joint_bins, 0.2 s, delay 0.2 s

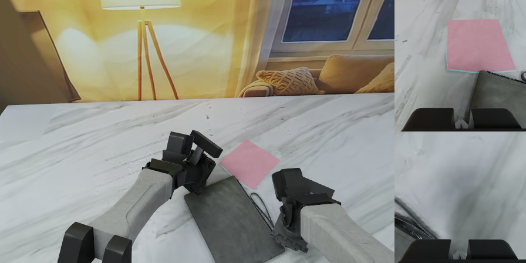R joints 4 110 74 -36 17 36, 387 -217 18, 33 -26 -91, -57 -82 4, 0. L joints -19 144 121 -24 20 21, 569 -17 16, 50 -53 -68, -73 -68 -1, 0. Camera 102 -7 696, 71 0 -70, -2 -100 -2

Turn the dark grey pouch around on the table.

131 135 138 138 130 121 171 130 115 107 136 139 136 240
